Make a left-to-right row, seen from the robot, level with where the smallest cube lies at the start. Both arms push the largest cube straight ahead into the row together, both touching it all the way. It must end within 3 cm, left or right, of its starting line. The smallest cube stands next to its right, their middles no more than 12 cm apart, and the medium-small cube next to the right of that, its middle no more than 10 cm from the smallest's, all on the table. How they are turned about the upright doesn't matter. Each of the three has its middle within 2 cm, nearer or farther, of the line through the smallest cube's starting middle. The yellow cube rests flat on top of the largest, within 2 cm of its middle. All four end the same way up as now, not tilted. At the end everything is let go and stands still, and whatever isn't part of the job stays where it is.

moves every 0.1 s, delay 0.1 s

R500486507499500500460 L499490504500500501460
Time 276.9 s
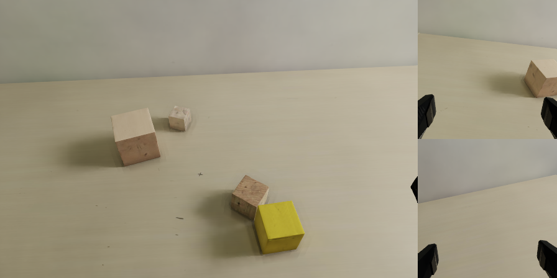C547 R571569295503527596599516493100 L415572295494530595599493508100

R500472513498500501460 L498481507500500502460
R501456528498500501460 L496467514501500504460
R501446539499500501460 L495458520502500505460
R498454544499498500460 L496459523502500505460
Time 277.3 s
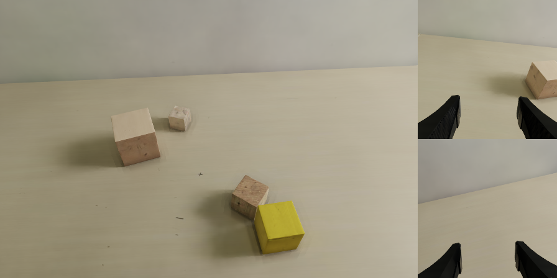C547 R571558303502533594598517492030 L414564299493532595600497508029

R495464544499497500463 L496463524502501505464
R492473543499496500479 L497468523502501505480
R494482529 L498477516502500504500
R488487529501495500500 L497480519502501504500
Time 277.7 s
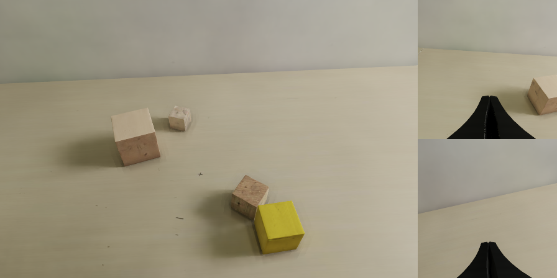C547 R569551314499535594598517495000 L413556305493531595600500508000

R481490531500493500500 L497480523501501504500
R476490536500492500500 L497478527501501505500
R471491534501491500500 L497480529502501506500
R467495532501490500500 L497485530501502506500
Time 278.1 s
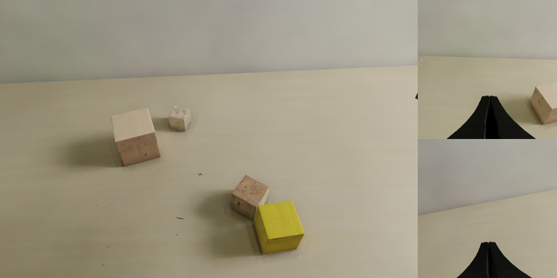C547 R561549325490537592598518504000 L413552313493532595600504506000

R464497530501490500500 L497488530501502506500
R474497522501493500500 L498490522501502505500
R473498520501493500500 L499494522501502505500
R469501520501493500500 L499498524501503505500
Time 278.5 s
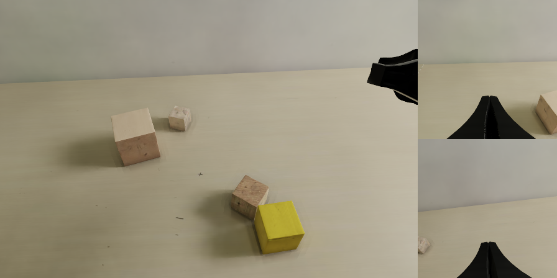C547 R552551332481539590598518513000 L412551320493533594600509504000

R462502523501491499500 L500500528500503506500
R472500518502494499500 L500498521501503505500
R471502516502494499500 L501501521501504505500
R468505516502494499500 L503507523500505505500
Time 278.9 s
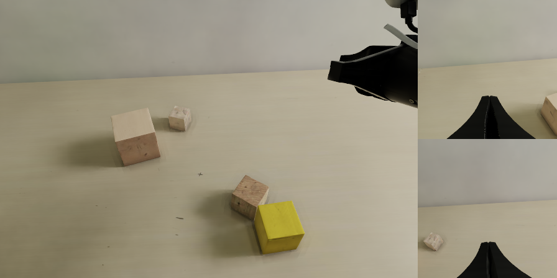C547 R541554337474540588596518521000 L413554326495535594599515500000

R461507519501492498500 L504511527499506505500
R472504515501494498500 L503505521500504503500
R471505513502494498500 L504507519500505502500
R467508512502494498500 L505511520500506502500
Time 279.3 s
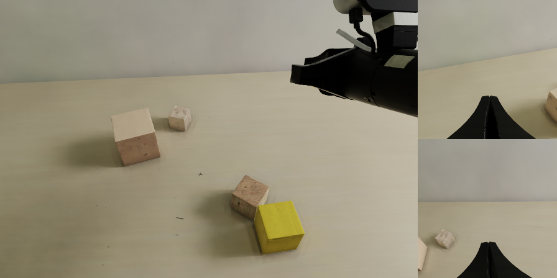C547 R531557341468542585595517528000 L414559333498538592598519494000

R460511513502493498500 L508516523500507502500
R471507510502495499500 L506510518500505501500
R471508508502495499500 L507510517500506501500
R467510508502494498500 L508513517500507501500
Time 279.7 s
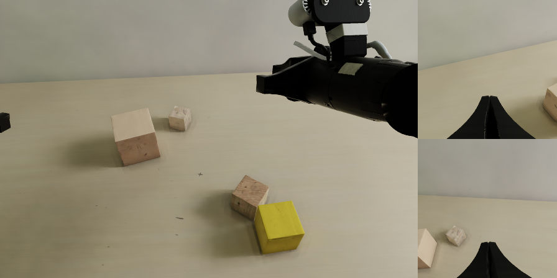C547 R521562343463542583593515534000 L416565338504541591597521487000

R460513508502493498500 L511519519499508501500
R471509506501495498500 L508513514500506500500
R471510504502496498500 L509513513500506500500
R468513504502495498500 L511515513500507499500
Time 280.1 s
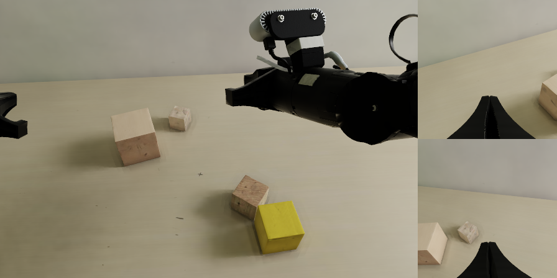C547 R512566344459544580591513539000 L419571341509543590596520480000

R462517503502494498500 L512520514499509499500
R472512503502495498500 L509514511500507499500
R472513501502495498500 L510514509500506498500
R469515499502495498500 L512517509499507497500
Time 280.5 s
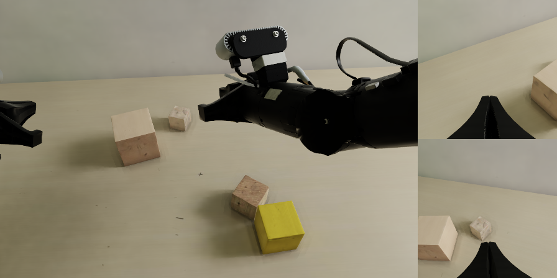C547 R501573343455545577589511545000 L423579343518546587594519471000

R463519498503494498500 L514522510498508496500
R472513498503496498500 L511515508499506497500
R473514497503496498500 L511515506499506496500
R471516496503496498500 L512518506499507496500
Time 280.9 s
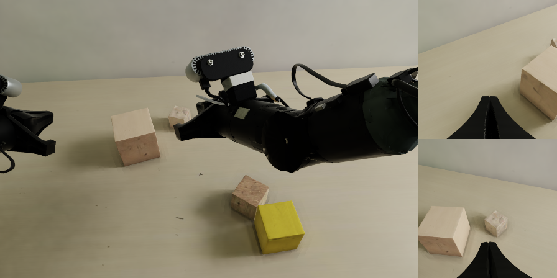C547 R491580341452546575586509550000 L427586345526549583592515463000

R466521495502495497500 L515522506498508495500
R474515496502496498500 L512515505499506496500
R475516495503496498500 L512515504499505495500
R474519493503496498500 L513518504499505494500
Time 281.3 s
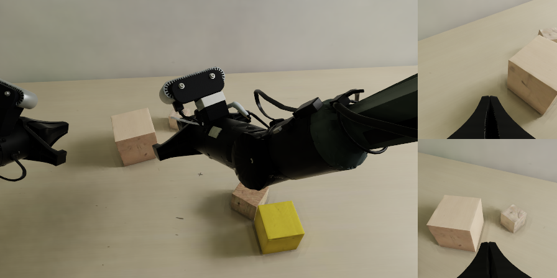C547 R483587339450547572584506554000 L431593345533551580589510456000

R469524492503495497500 L516523504499507493500
R476517493503496498500 L512516504499505495500
R478519496503496498500 L512516505500505496500
R477522498503496498500 L512518506500504496500
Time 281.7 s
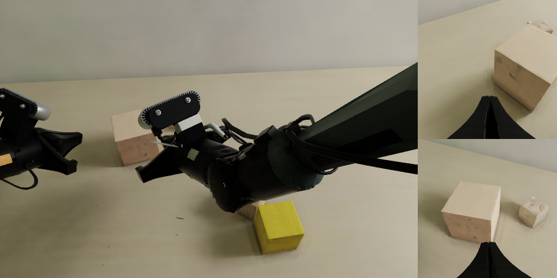C547 R476594336448548570581503558000 L434600345539551576588504452000

R475526498503496498500 L512521507500504496500
R479521497503497498500 L511517506500504497500
R483518500503498499500 L509514507501502498500
R487515505503499500500 L507512508
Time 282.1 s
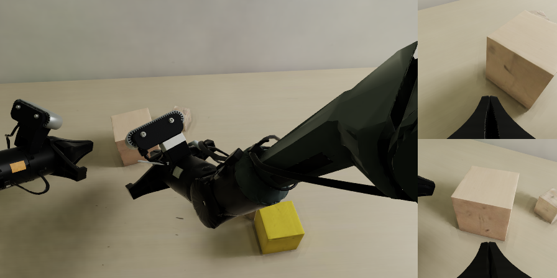C547 R470603334447549569579500561000 L437607346544551574586500449000

R490513507 L506511508
R492511507 L504509508
R493509506 L503507508
R493507505 L503505507
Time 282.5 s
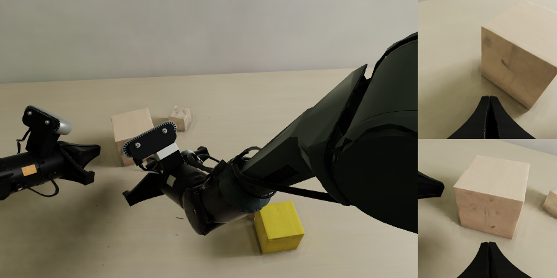C547 R468608336448549569580500561000 L439611347545551573586499448000

R493505505 L502504507
R493505504 L502504506
R493505504502498501500 L502505506
R493504504 L502504506
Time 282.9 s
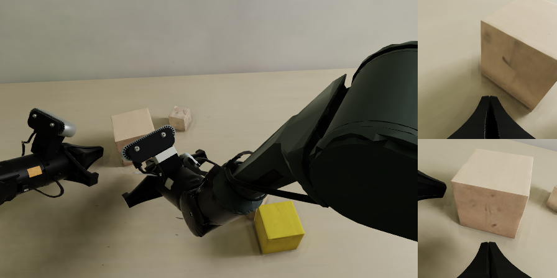C547 R467611337447549569579500561000 L440614348545551573586499448000

R495501503 L501502505
R496498504 L501499505
R497497504 L501498504
R498497504 L501498504
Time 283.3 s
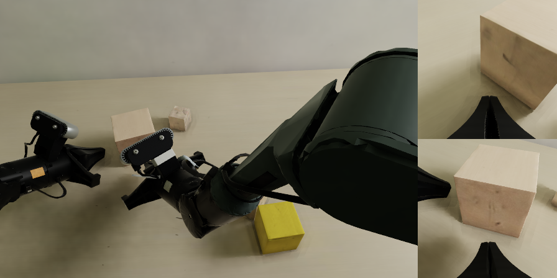C547 R466612337447549569579500562000 L440614348545551573586500448000

R498497504 L500498504
R498498504 L500498503
R499498503 L500499502
R499499502
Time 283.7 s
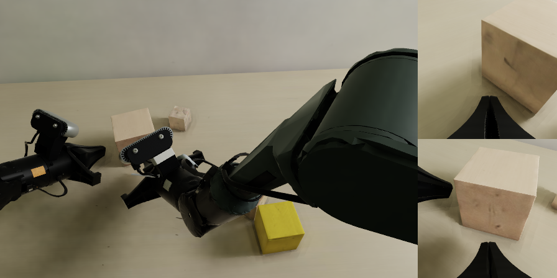C547 R466611338446548569579499562000 L440614349545550574586500449000

hold
hold
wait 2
R496502509 L509499504500501499500
R493504519499501501500 L519497509501501499500
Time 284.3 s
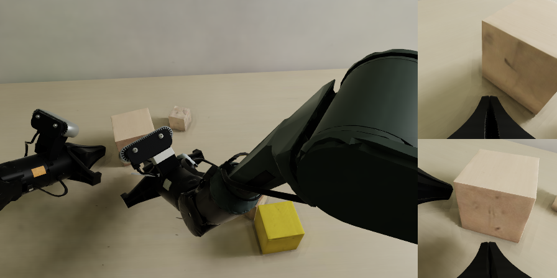C547 R465611338446547569579499562000 L440614350545550574586500448000

R494504520 L517498511
R498505514 L510500511
R500504508 L503503509
R500504505 L500504508498498500500
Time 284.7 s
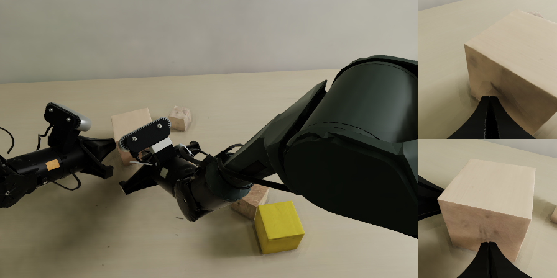C547 R464611345446546570579500561000 L445612354546547575585501447000

R500504505 L500503507
R500503506 L499503506
R500503510 L498502509
R501502513 L497503511
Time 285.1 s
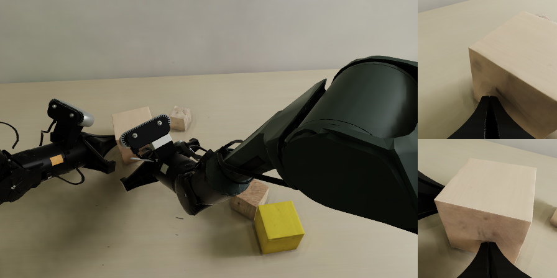C547 R464612347446547570579500561000 L445612357545547576585502448000

R501502515 L498503513
R501501516 L498503512
R500501516 L498503512
R500501515 L498503512
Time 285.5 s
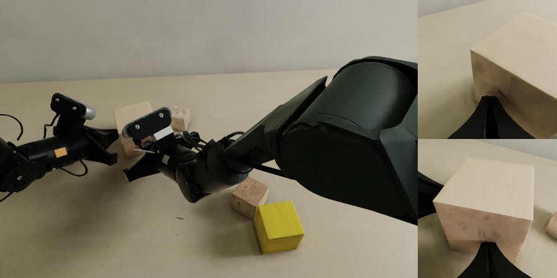C547 R464612352446547570579500561000 L445612361545547576586501449000

R500501515 L498503512
R500501515 L498503512
R500501515 L498503512
R500501515 L497503513
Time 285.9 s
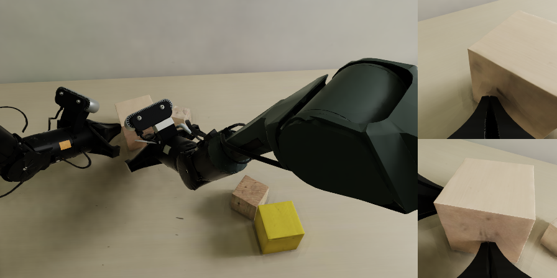C547 R464612358446547570579501561000 L445613366545547576586501448000

R500501509 L497503508
R500501508 L497502507
R499501508 L497503506
R499501509 L497502507
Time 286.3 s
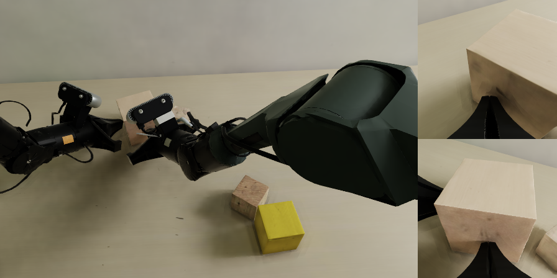C547 R463612362446547570579501561000 L445613370545547575585501448000

R500501506 L497502505
R500501506 L497502504
R500501506 L497503505
R500501508 L497503507
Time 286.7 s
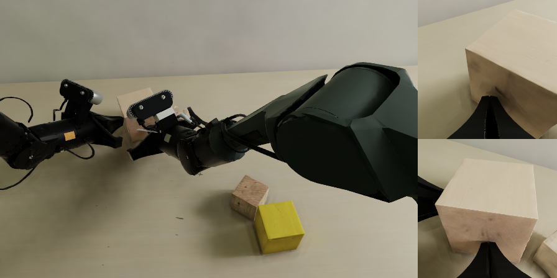C547 R463612364446547570579501561000 L445613372546548575585501448000

R500501507 L497502506
R501501504 L497502503
L497502501
L497503499
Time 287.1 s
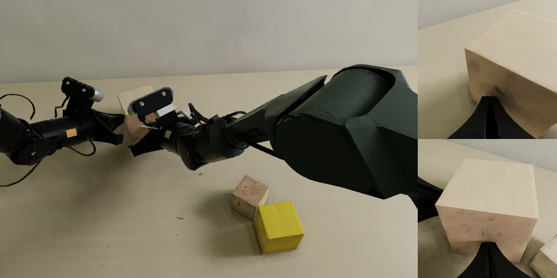C547 R463612365446547570579501561000 L445613373546548575585501448000

L497502499
L497502499
L497502499
L497502500
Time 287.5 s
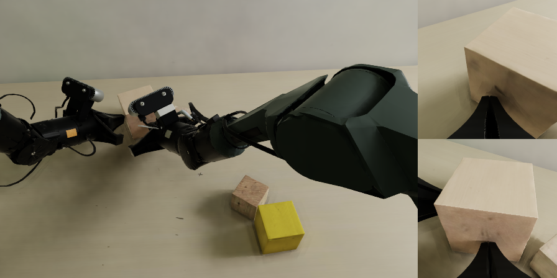C547 R464612365446548569579501561000 L445613373546548575585501448000

L497501500
hold
hold
hold
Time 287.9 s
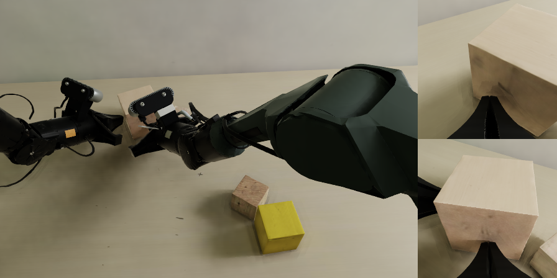C547 R464613365446548569579501561000 L445614373545549575585500448000

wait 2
R504491489 L498497498
R509483478500501501500 L495494496
R511477468499502502500 L493492494
R509473463499504504500 L492492492
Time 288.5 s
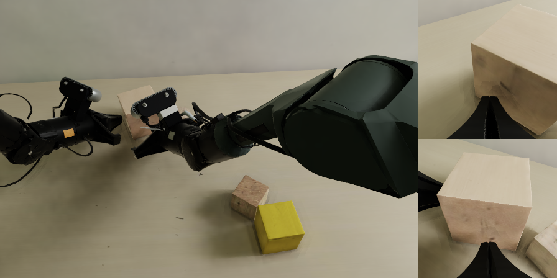C547 R467610360447550569579501561000 L443613373545549575585501448000

R508473463499505505500 L493493492
R511476463499506505540 L492493491
R514479463499507504540 L492492491
R517480463499508504540 L492491490
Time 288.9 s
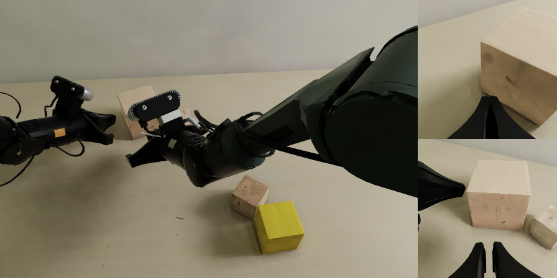C547 R469602348448549570582507556031 L440611371545550575586501448000

R521482464499509503540 L491491490
R525484465499509502540 L491490489
R527486466499509501539 L491490489
R530488468499509500523 L491490489
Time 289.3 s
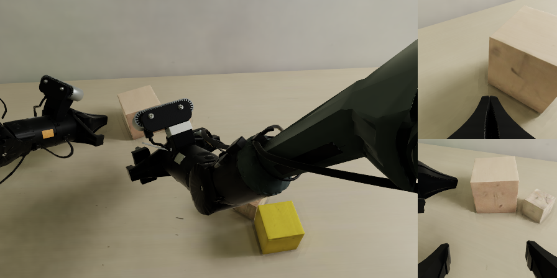C547 R476597336453549573587511548090 L436609368544550574586501448000

R533490469499509500509 L490491489
R535491470499509499500 L491491488
R537493472499509499500 L491491488501500499540
R539494473499509498500 L491491487501500499540
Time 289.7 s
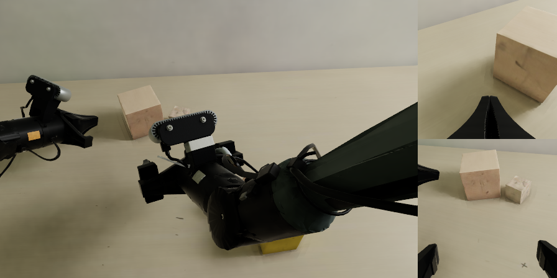C547 R485594326460551576591512540099 L432607365544550575586501449011

R540495475500509498500 L491491487501500499540
R542496476500509497500 L491491487501501499540
R543497477500509496500 L492491487501501499540
R543498478500509496500 L493492486501501499539
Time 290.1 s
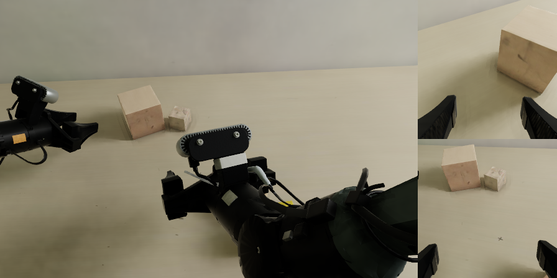C547 R499592317469553579595510530099 L428604361544550575586501449084

R544500479500508495500 L493492486501501499523
R546501480500508495500 L493492485500501499508
R546502481500508495500 L493492486
R544504484500508495500 L494493486
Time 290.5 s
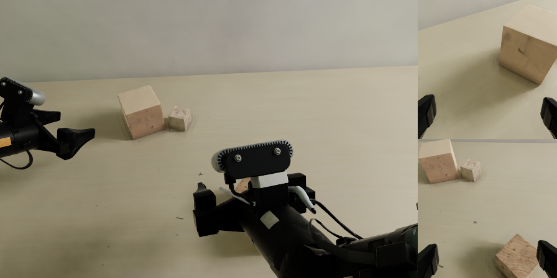C547 R512592311477555581597507522099 L425603358544550575586501449099

R539505487501507495500 L496494487
R534506490501506495500 L497494488
R528505492501505496500 L498494489
R524504494501504497500 L499495491
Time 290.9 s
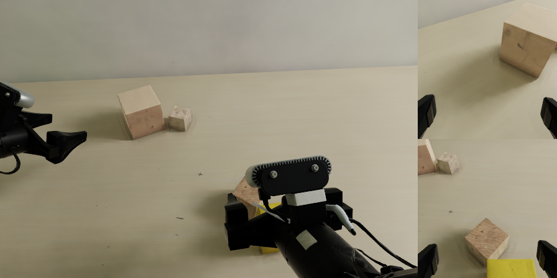C547 R521593307484555582598503517099 L422601355544550575586501448099

R518502496501503498500 L500496493
R514504497501502498500 L500496493
R511506498 L500495491
R511508498 L500495490
